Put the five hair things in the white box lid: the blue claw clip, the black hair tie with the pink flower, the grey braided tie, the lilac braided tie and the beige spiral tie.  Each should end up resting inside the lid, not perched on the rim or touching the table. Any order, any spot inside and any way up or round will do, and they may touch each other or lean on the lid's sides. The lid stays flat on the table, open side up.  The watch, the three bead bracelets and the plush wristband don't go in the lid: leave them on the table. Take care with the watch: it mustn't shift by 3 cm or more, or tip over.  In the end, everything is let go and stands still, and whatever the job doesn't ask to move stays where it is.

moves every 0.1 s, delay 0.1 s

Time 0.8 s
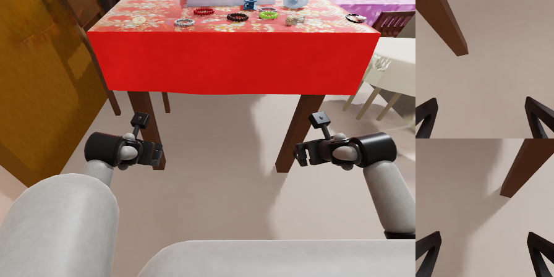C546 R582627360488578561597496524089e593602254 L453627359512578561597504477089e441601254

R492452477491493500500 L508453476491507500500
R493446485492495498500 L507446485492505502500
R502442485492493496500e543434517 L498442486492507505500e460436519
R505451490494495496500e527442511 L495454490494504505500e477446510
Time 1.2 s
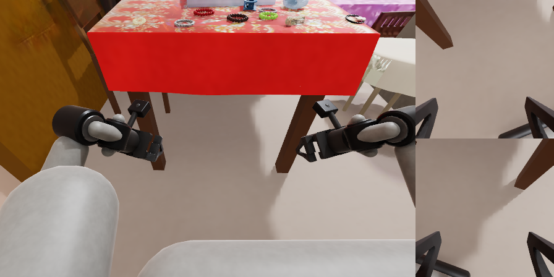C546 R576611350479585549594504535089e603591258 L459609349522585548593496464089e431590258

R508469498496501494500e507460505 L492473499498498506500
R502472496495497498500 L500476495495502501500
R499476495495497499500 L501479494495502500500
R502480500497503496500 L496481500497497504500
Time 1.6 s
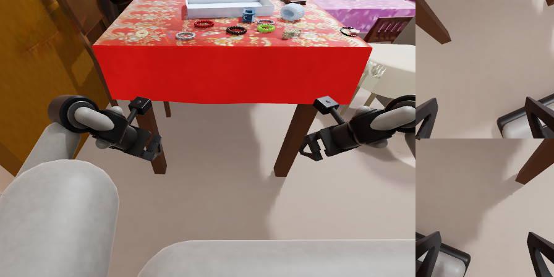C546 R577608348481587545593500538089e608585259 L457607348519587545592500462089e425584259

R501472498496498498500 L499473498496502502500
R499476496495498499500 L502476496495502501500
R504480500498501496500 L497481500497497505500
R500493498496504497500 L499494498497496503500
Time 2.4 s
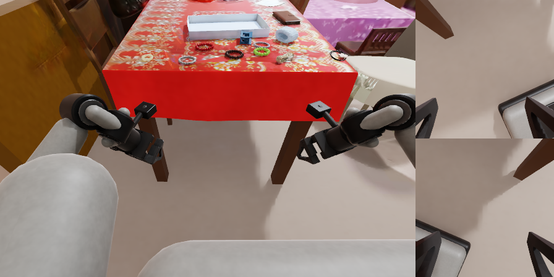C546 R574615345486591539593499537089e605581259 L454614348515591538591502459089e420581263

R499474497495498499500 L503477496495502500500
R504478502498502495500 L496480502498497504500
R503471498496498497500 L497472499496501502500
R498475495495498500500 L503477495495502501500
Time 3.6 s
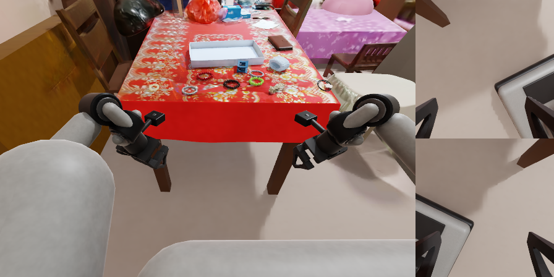C546 R573622346488596525589500545089e609575267 L454621345511596525590501457089e420574266

R500475495494498499500 L503477493494502501500
R504477502499502496500 L496479502499498504500
R505475500497497494500 L495477499496503506500
R502468494491490494500 L500469492491510505500
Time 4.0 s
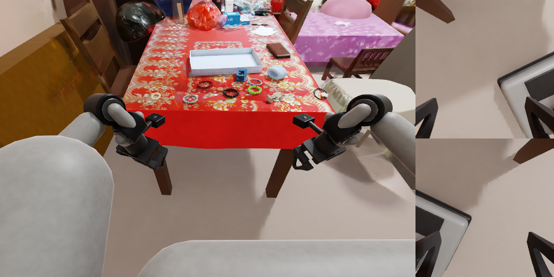C546 R569629343489598517588502547089e606574270 L454629342511598516588498453089e417573270

R510456499493487492500 L491457500494513508500
R515454501494487492500 L486456502495513508500e490422518
R509458493493487492500e504425512 L495460492493514507500e497427513
R502457489494488493500 L499457492494513507500
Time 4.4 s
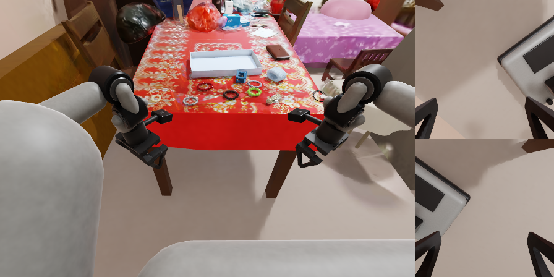C546 R576613339496600502576502565089e616548277 L459612338504600502577498436089e420547276

R492452487498501496500 L510453488498500504500
R484451481501513498500 L518453479501487502500
R476455468499519499500e467388486 L523455470501481502500e532392486
R476443470502523497500e450374475 L525444472503477503500e549377476
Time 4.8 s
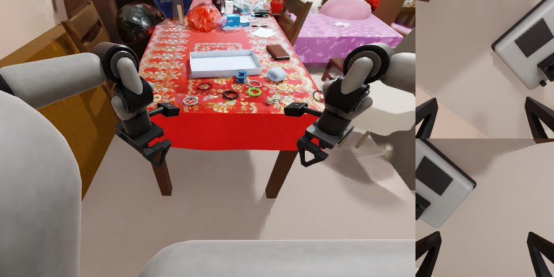C546 R568603329496600494577507564089e612525277 L467602328505600493578492438089e424524276

R488447490507519495500e458403477 L512449491507481505500e541407479
R498462495506514495500e469434480 L504465496506487505500e530438483
R508476504506509495500e483464486 L494478505506493505500e516468489
R505487508504502497500 L497489509504499503500
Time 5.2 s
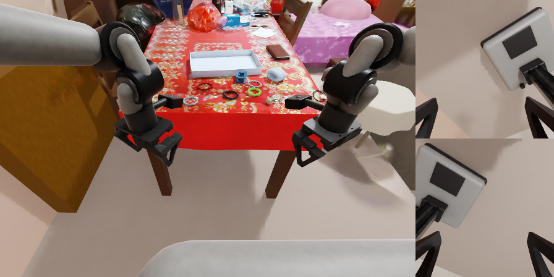C546 R565591326499600500586501550089e603503273 L471589325502600500587498451089e433503272

R500496502 L499499502
R501498500
R501498500
hold
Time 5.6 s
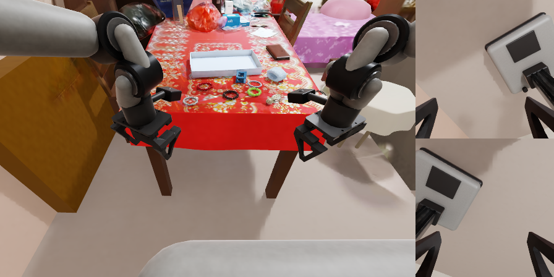C546 R565590326499600500586500551089e602501272 L471589326502600500587499451089e434501271

hold
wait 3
B505499500
B510499500
B515498500
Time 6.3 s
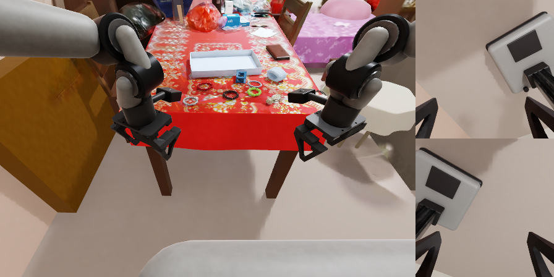C546 R565590326500600500586500551089e602501273 L470589326501600500587499451089e434501272

B518498500
B519497500
B519497500
B519497500
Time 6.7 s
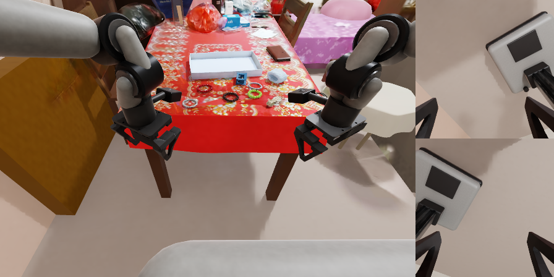C546 R565592329500600500586500551089e602503275 L470591329501600500587499451089e434503274

B519497500
B519497500
B519497500
B519497500
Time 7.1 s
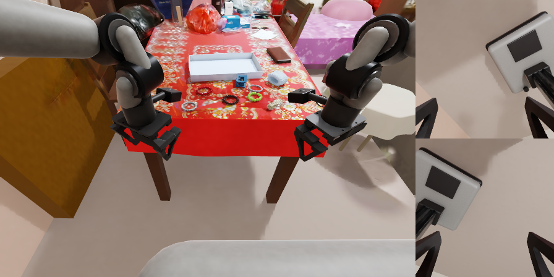C546 R564592326500600500587500550089e600502271 L469591327501600500586499450089e432502272

B519497500
B519497500
B519497500
B519497500
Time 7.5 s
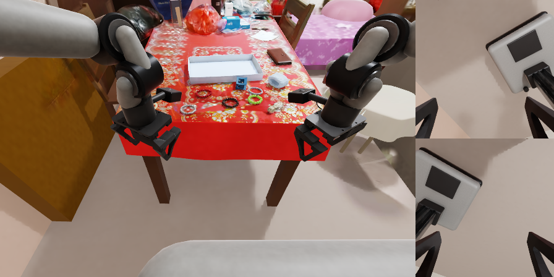C546 R566588329500600500587500550089e603499275 L472587330501600500586499450089e435499275

B519497500
B519497500
B519497500
B519497500
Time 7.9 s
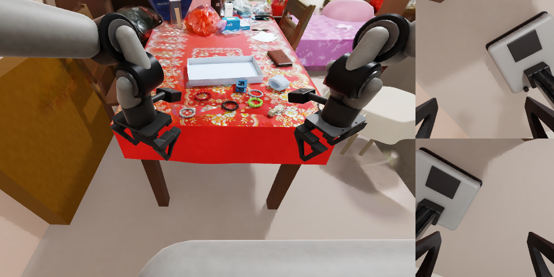C546 R563591329500600500586500550089e600502275 L468591329501600500587499450089e432502274

B519497500
B519497500
B519497500
B519497500
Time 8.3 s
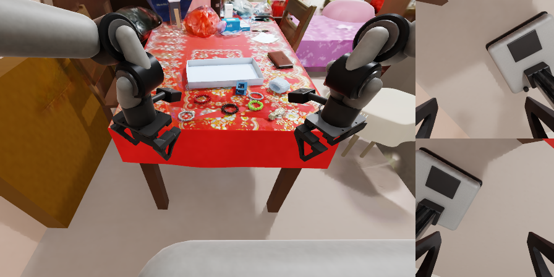C546 R563590327500600500587500550089e599500273 L468589328501600500586499450089e431500274

B519497500
B519497500
B519497500
B519496500
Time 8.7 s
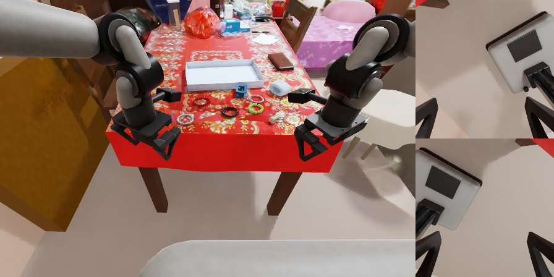C546 R562590328500600500587500549089e598501273 L467589329501600500586499449089e430501275

B519496500
B519497500
B519497500
B519497500
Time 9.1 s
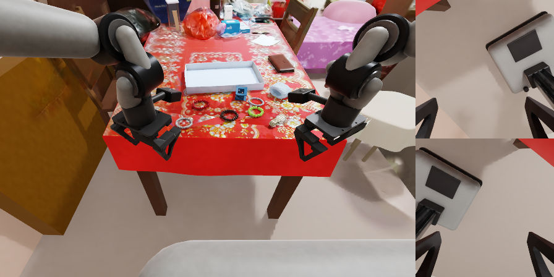C546 R563590327500600500587500550089e599501273 L468589328501600500587499450089e431501273

B519497500
B519497500
B519497500
B518497500
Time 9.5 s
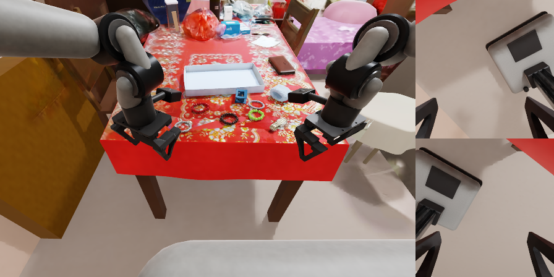C546 R563592327500600500587500550089e599503273 L469591328501600500586499450089e432503274

B518497500
B519497500
B519497500
B519497500
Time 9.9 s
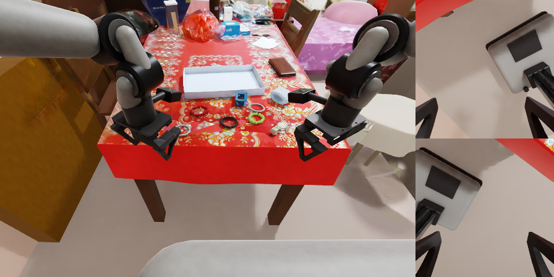C546 R563589332500600500586500550089e599500277 L468588332501600500587499450089e432500277

B519497500
B519497500
B519497500
B519497500
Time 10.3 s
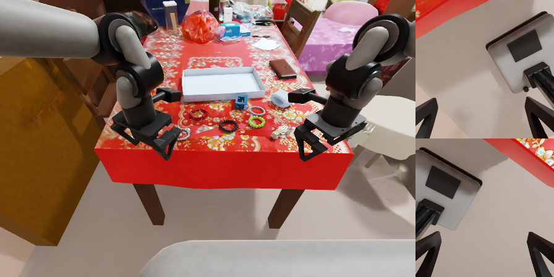C546 R562593331500600500586500550089e599504277 L467592331501600500587499450089e431504276

B519497500
B519497500
B519497500
B519497500
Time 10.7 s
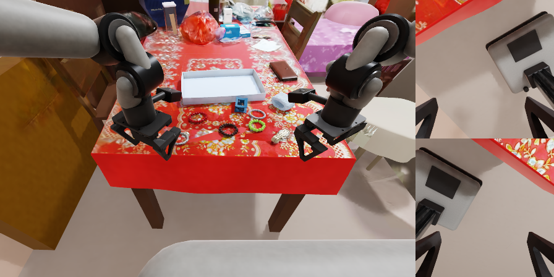C546 R562591330500600500586500551089e599502276 L468590330501600500587499451089e431502275

B519497500
B519497500
B519497500
B519497500
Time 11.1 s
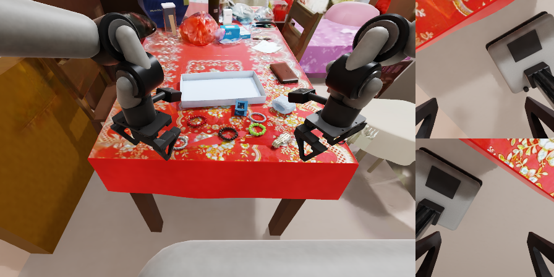C546 R563592327500600500586500550089e599502273 L468591327501600500587499450089e431502272

B519497500
B519497500
B519497500
B519497500
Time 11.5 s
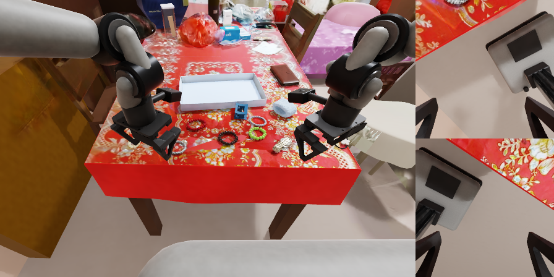C546 R564586331500600500586500551089e601497277 L469585330501600500587499451089e433497275

B519497500
B519496500
B519496500
B519497500
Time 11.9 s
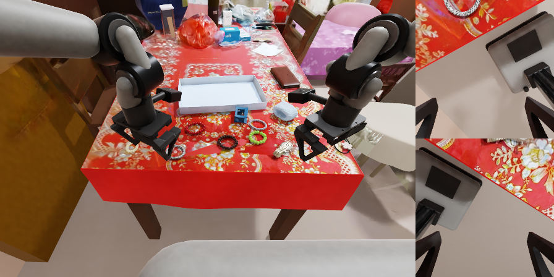C546 R564591330500600500587500550089e601502276 L470591331501600500587499450089e433502276

B519497500
B519497500
B519497500
B519497500
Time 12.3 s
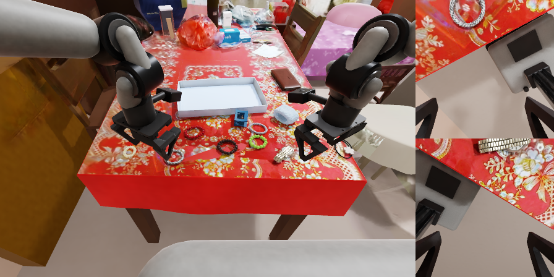C546 R563591328500600500587500550089e599502274 L469590329501600500586499450089e431502275

B519497500
B519497500
B519497500
B519497500
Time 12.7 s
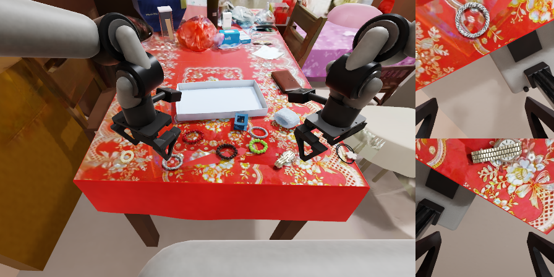C546 R562592326500600500586500550089e599503272 L468592326501600500587499450089e431503271

B519497500
B519497500
B519497500
B519497500
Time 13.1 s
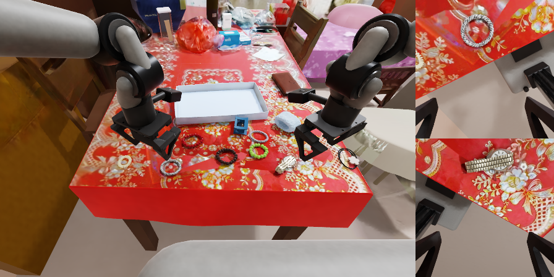C546 R562591329500600500586500551089e598502275 L467590328501600500587499451089e431502273

B519497500
B519497500
B519497500
B519497500
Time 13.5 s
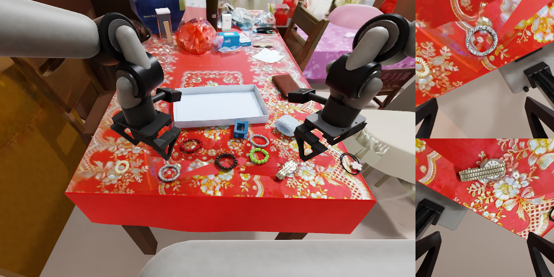C546 R562591328500600500587500549089e598502273 L467590329501600500586499449089e430502274

B519497500
B519497500
B518497500
B518497500
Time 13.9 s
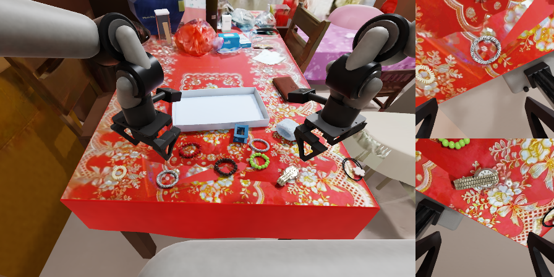C546 R562589328500600500586500550089e599500274 L468588329501600500587499450089e431500274

B518497500
B519497500
B519497500
B519497500
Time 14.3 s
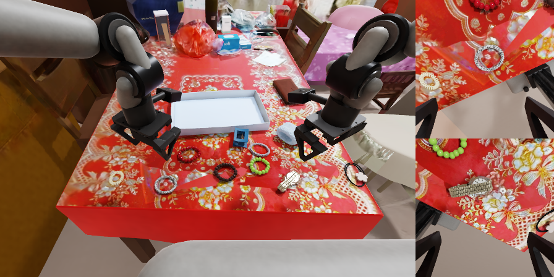C546 R561590331500600500586500551089e598501277 L466590331501600500587499451089e430501276

B519496500
B519496500
B519497500
B519497500
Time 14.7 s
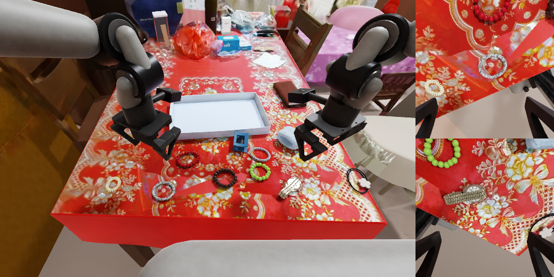C546 R561591327500600500587500550089e598502272 L467590327501600500586499450089e430502273

B519497500
B519497500
B519497500
B519497500
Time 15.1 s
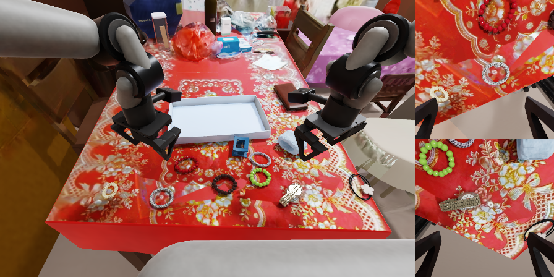C546 R562591327500600500587500550089e598501273 L467590328501600500586499450089e430501273

B519497500
B514497500
B509498500
hold
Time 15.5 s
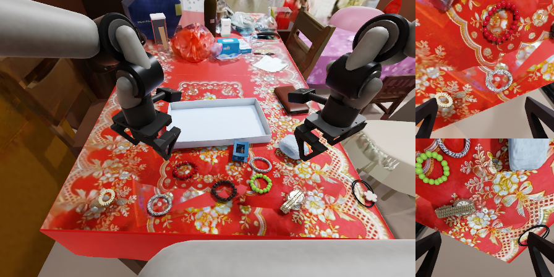C547 R563591326500600500586500551089e600502272 L468590326501600500587499451089e432502270

hold
hold
hold
R493506507500498500460 L490505497500497500470
R486512513500496500460 L481511493500494500470
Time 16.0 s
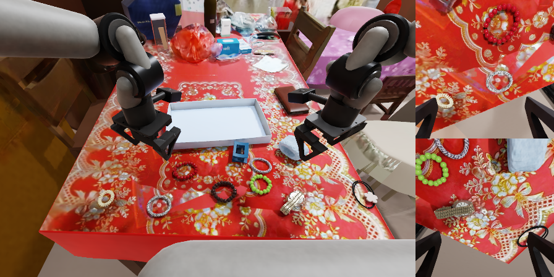C547 R562591326500600500586500551074e598502274 L468590325501600500587499451075e431502269

R479519517500493500460 L473517489500492500484
R476521519500493501472e478503526 L471517488500491500500e497494485
R477519516500493502487e475499523 L474515489500492499500e501491487
R479516517501492500500 L474510495502492500500
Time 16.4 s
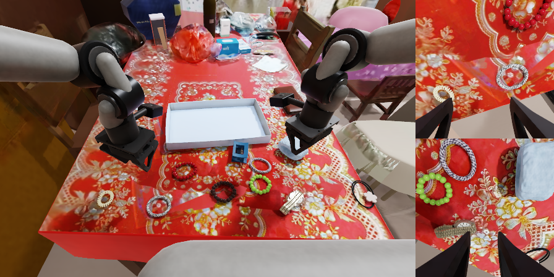C547 R554600333500600500581500559024e592506283 L455600318500600497593499463058e429502265

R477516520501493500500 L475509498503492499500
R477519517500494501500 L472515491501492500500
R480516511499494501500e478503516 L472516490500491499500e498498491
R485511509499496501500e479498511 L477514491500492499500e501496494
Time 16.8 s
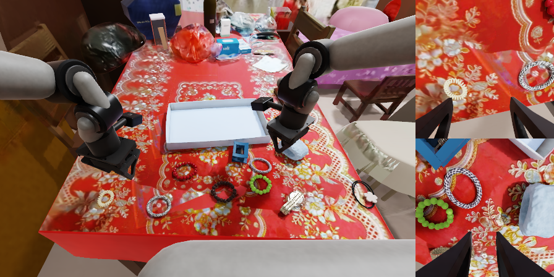C547 R546606339499600500576501565024e585508290 L445606316500600500596499473058e427502261

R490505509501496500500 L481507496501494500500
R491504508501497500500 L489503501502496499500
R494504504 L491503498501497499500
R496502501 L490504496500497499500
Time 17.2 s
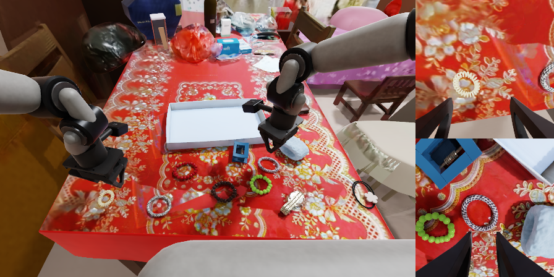C547 R544608342501600501573499568024e580509293 L439609314500600501598501478058e427503260

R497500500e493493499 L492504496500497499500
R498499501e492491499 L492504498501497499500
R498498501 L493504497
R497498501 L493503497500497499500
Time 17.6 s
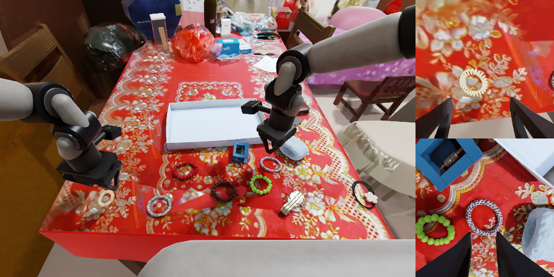C547 R544609342501600501573499568024e578508293 L436611313500600501598500481058e426503259

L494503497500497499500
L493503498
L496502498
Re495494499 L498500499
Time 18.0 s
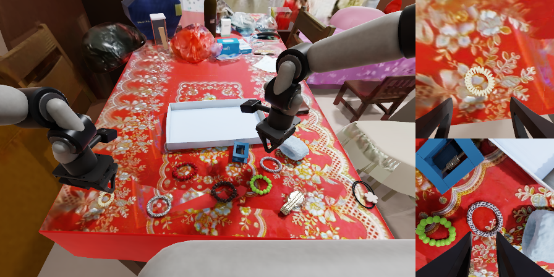C547 R543609343500600501573500568024e578508293 L434612313500600501599500483058e426504258

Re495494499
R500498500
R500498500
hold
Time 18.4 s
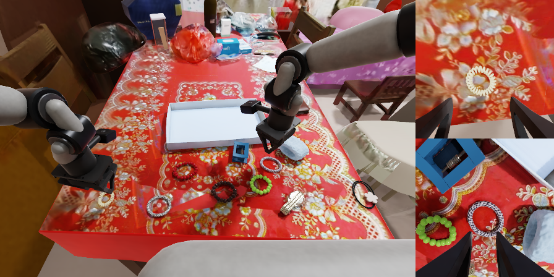C547 R543609342500600500573500568024e577507293 L434612313500600501599500483058e426504258

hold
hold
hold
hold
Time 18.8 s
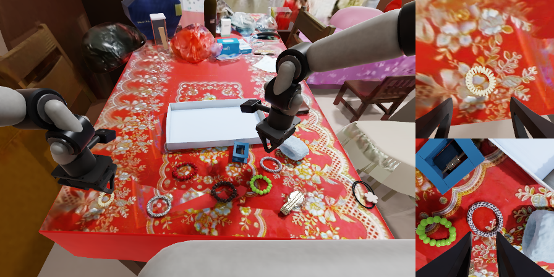C547 R543609342500600501573500568024e577507293 L434612312501600501599500484058e425504258

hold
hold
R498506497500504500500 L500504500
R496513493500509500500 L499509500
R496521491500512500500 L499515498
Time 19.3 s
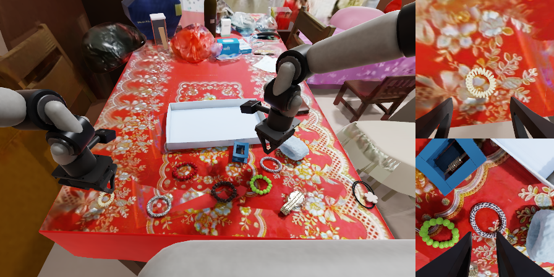C547 R542610342499600501576500565024e577507293 L434613313501600502599500484058e425504259

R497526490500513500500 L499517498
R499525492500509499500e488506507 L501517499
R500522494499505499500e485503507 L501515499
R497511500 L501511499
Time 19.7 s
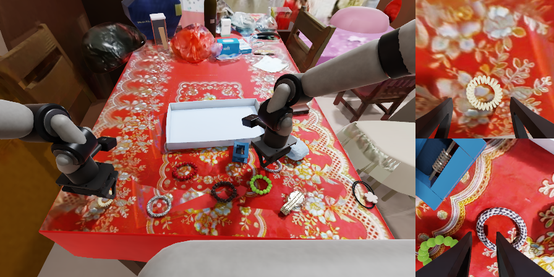C547 R542622337500600500586500552024e575512296 L433620312501600502599499485058e425507261

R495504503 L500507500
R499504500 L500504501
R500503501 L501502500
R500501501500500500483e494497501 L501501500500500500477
